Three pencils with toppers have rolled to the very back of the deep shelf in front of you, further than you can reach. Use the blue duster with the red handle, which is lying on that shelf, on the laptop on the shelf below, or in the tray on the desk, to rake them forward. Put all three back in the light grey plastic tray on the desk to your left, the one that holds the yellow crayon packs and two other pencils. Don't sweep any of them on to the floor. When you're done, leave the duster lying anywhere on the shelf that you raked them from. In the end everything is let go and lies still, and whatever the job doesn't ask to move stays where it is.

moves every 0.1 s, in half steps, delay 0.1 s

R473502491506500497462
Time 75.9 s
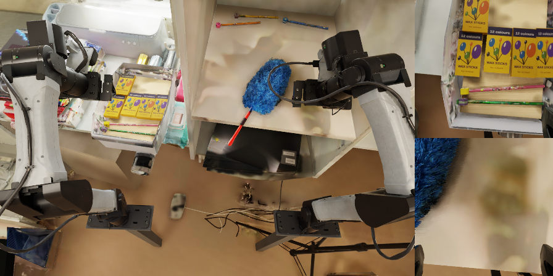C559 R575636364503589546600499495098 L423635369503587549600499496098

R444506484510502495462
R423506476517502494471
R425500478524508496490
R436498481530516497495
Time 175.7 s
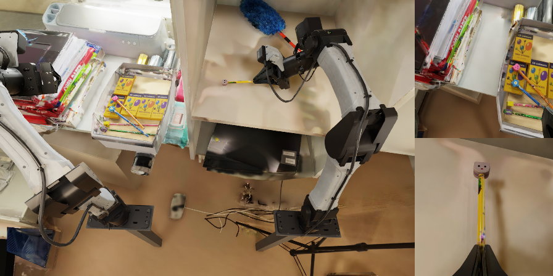C559 R539645390425565512501483599005 L396615362492572568599500512098

R464470409497492494495
R464470407497494494495
R469472417500494496495
R463472415500494496495
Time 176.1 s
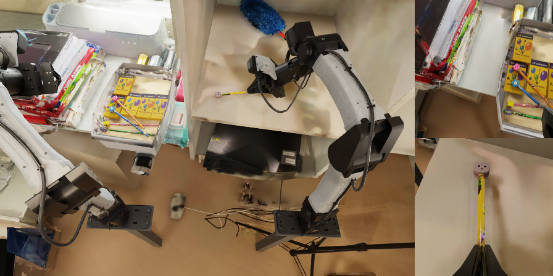C559 R533644379429570508496485599005 L396615362492572568599500512098

R461474414501494494495
R466478423502494496495
R460478422502494496495
R458480426502496498495
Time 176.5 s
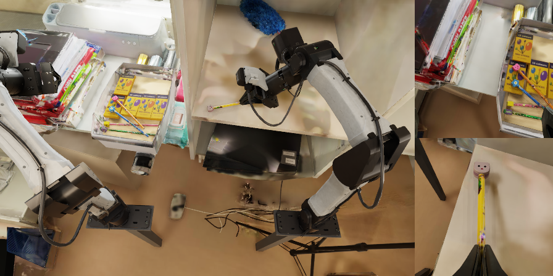C559 R528644369433574504491486599005 L396615362492572568599500512098

R461480434502496498496
R453482435504498500496
R447482437506500499495
R454484442
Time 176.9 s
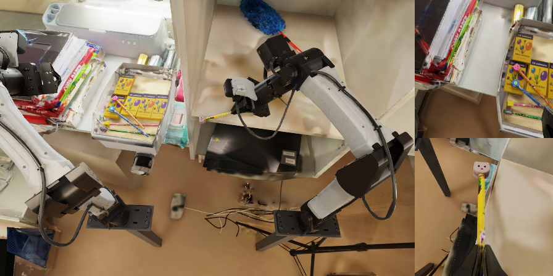C559 R520645359438578503487486598005 L396615362492572568599500512098

R446482447504502502495
R441484456506508503496
R446484461506506503495
R440488462507508505496
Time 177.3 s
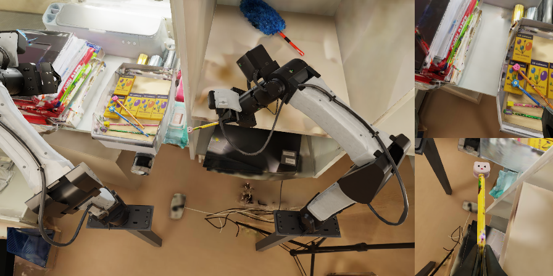C559 R510646351441581504485484598005 L396615362492572568599500512098

R436488468507512505496
R441490472505512506496
R431494475505514508496
R426500484505518508496
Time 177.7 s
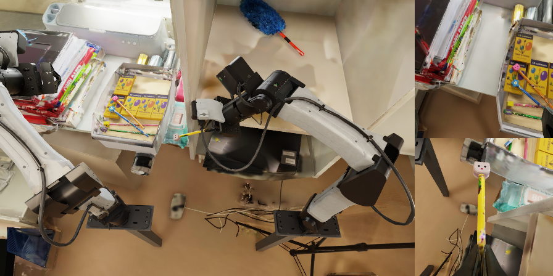C559 R501647345442581509488481597005 L396615362492572568599500512098

R432498487503516508496
R425496490503518510495
R419492494505522514496
R425480496508520515496
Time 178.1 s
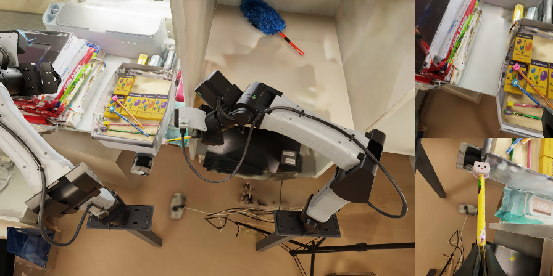C559 R491652343446583514495480598005 L396615362492572568599500512098

R417474499508522519496
R412470505508526521496
R422470508506524521495
R419474510504526522496
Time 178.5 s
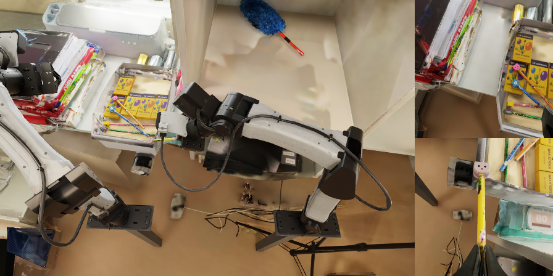C559 R479654342446581523505476597005 L396615362492572568599500512098

R415474517504530522496
R421468518506526521496
R420472524504528524496
R423476532502530524496
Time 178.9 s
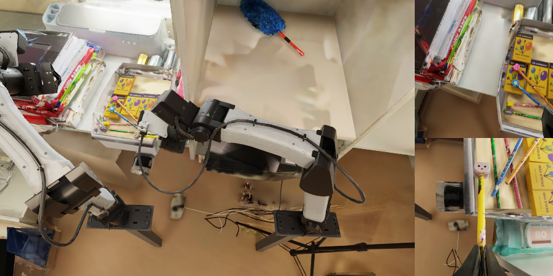C559 R468657344447578532519474595005 L396615362492572568599500512098

R433472531502528524496
R434476539502530524496
R436478545501532526496
R444472540500526524496
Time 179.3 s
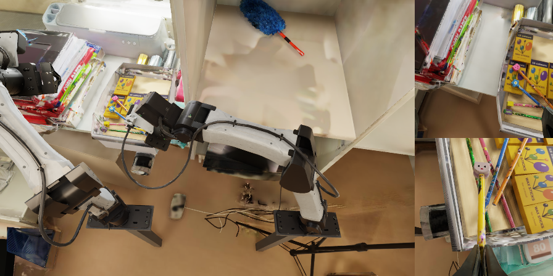C559 R458659351448575541534474590005 L396615362492572568599500512098

R453478551498528524496
R460480564497530526496
R470478557498526524496
R479482571497528524496
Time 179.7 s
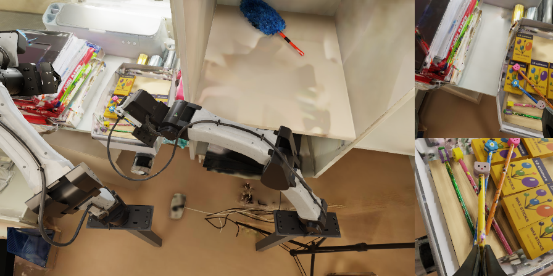C559 R450660358449571548548478585005 L396615362492572568599500512098

R482482580495530527496
R481476568497526526496
R483486566497524524496
R482496558496522523496
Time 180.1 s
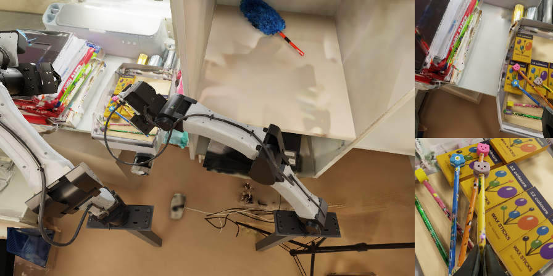C559 R449662369451569554562484577005 L396615362492572568599500512098

R480496556496520523496
R482492536498512518496
R483492526499506514496
R482490518501502512496
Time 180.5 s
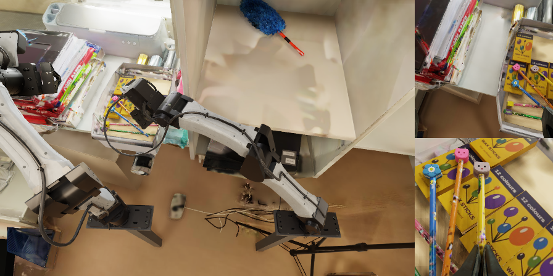C559 R447666376452567556569488572005 L396615362492572568599500512098

R477490514503502512496
R481496512501500510496
R483496510501500510496
R483492512503500510496
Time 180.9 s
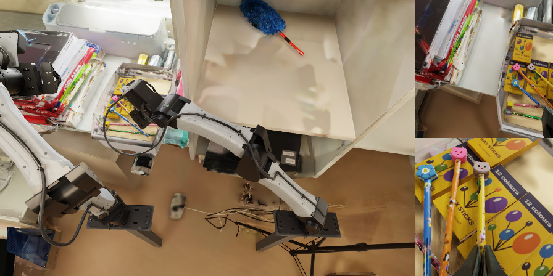C559 R445670378453567557570489571005 L396615362492572568599500512098

R481486512503500512496
R481490512503500510496
R483492512503500510496
R487490509501500508496
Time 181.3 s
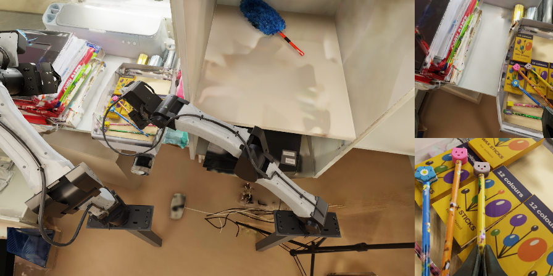C559 R443671379452566557570490571005 L396615362492572568599500512098

R493488507501500508496
R493488507501500506496
R496488504
R496486504
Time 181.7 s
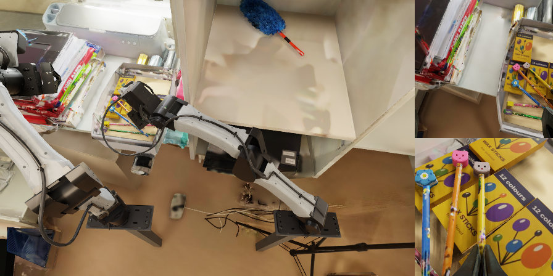C559 R442671379451566558570490570005 L396615362492572568599500512098

R498486504
R498486504
R498486504
R498486504
R498486504
R498486504
R498486504
R498486502
R496490504
R497494506
R497492506501500506525
R497492506501500506525
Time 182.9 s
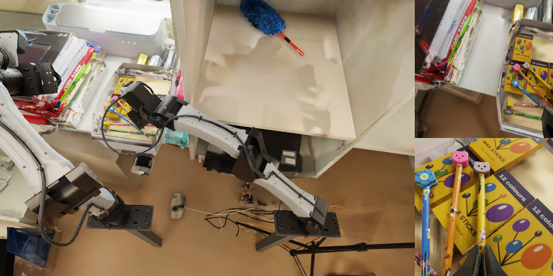C559 R442671380451566558570490570008 L396615362492572568599500512098

R496492504501500506518
R496482504501500508500
R496482504501498506500
R498480502
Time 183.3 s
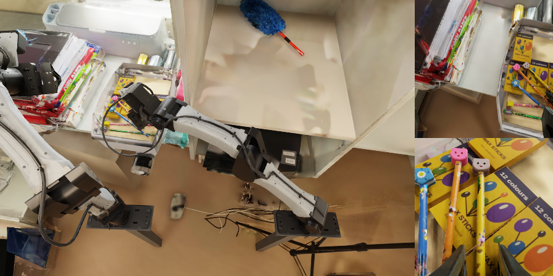C559 R442673380451565558570490570028 L396615362492572568599500512098

R512456495
R525432485
R536410476500498504508
R545388465501498506508
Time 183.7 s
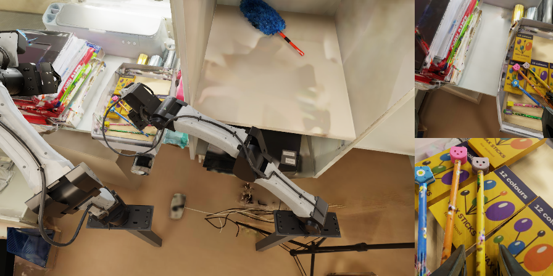C559 R443673379452566558570490570030 L396615362492572568599500512098

R544378455501498510522
R543378447503500512519
R536398442503500512518
R526422439503498512509
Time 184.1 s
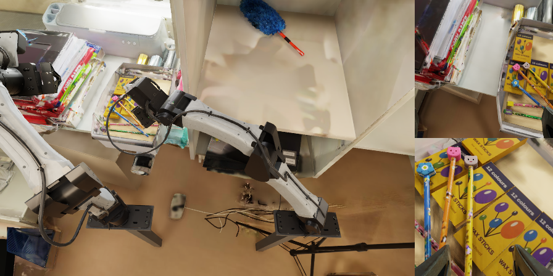C559 R451663375454568557571489570055 L396615362492572568599500512098

R515442448503498512505
R510450461503498514500
R507446473506500516500
R507440475506500517500
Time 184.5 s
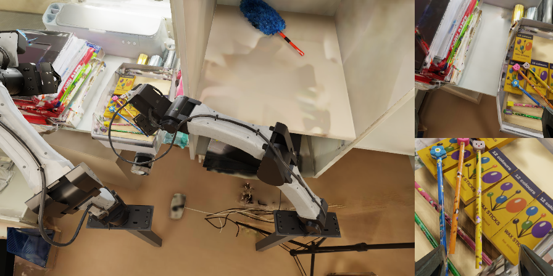C559 R454663368456570556570488570062 L396615362492572568599500512098

R502432478506498519500
R500430476506498519506
R500432476506498519506
R502436476506498517500
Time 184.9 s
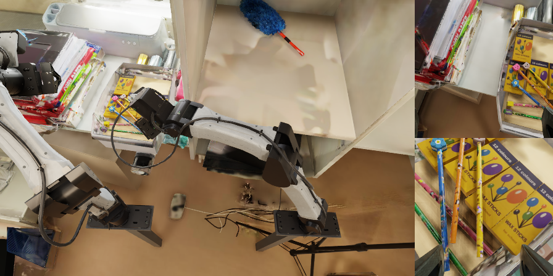C559 R456663366456569557570488570066 L396615362492572568599500512098

R502438478506498517500
R500438482506498517500
R499436486506498517500
R497436488506498517500
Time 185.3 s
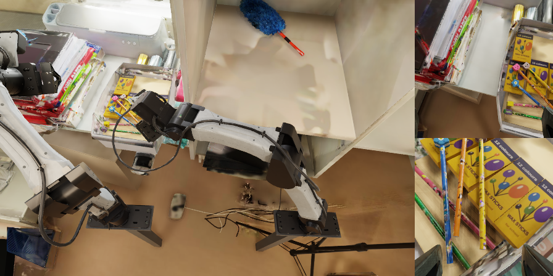C559 R457664364455569557570488570067 L396615362492572568599500512098

R497436488504498516500
R497438488504498516500
R497438488504498516500
R497438488504498516500
R497438486504498516500
R497438488504498516500
R497438488506498516500
R497438488506498516500
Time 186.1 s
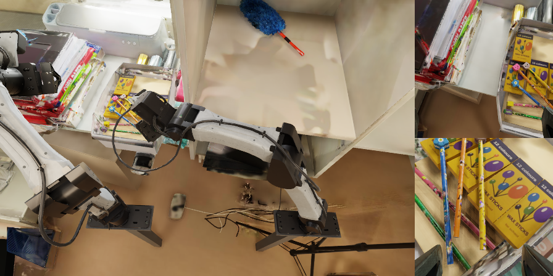C559 R457663364455569557571488569067 L396615362492572568599500512098

R497438488506498516500
R497438486504496516500
R497438486504496516500
R500500500500500500500
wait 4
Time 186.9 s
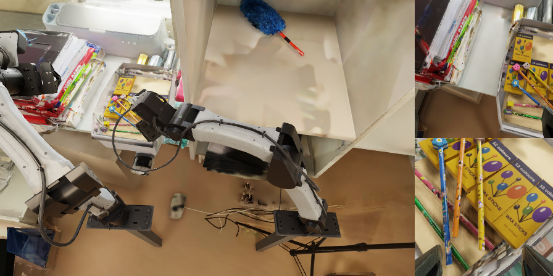C559 R457663364456568558571488569067 L396615362492572568599500512098

R494488483
R488478465
R483468453
R477458448
R479458454
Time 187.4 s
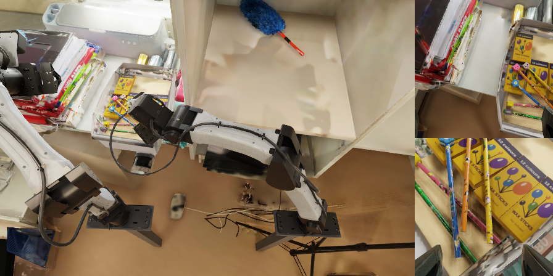C559 R455662360456569557571487569067 L396615362492572568599500512098

R486464461
R493474471
R495480474
R496484480
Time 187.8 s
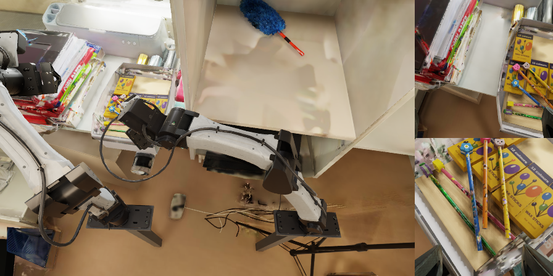C559 R453658354455568557571488570067 L396615362492572568599500512098

R497484486
R497484490
R497484492
R495484494
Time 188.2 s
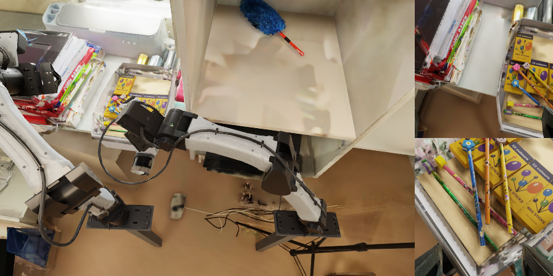C559 R453657353456569557571487569067 L396615362492572568599500512098

R493484495
R493484493
R493484493
R493484493
R493484493
R493484493
R493484493
R493484493
R493486495
R496490496
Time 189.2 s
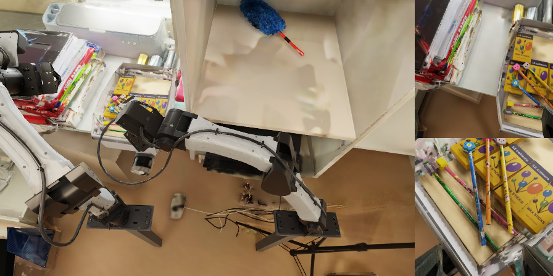C559 R453656352456569558571488569067 L396615362492572568599500512098

R500496500
hold
hold
hold
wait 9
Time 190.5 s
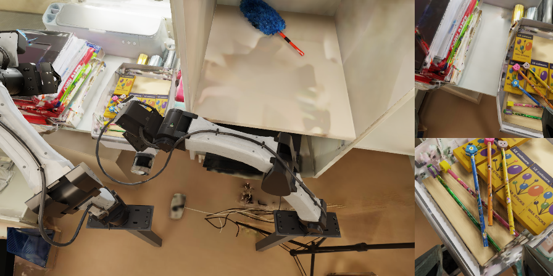C559 R452656352455568558571488569067 L396615362492572568599500512098

hold
hold
hold
hold
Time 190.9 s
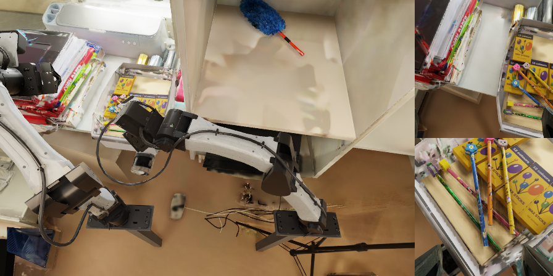C559 R452656352455569558571488569067 L396615362492572568599500512098

done
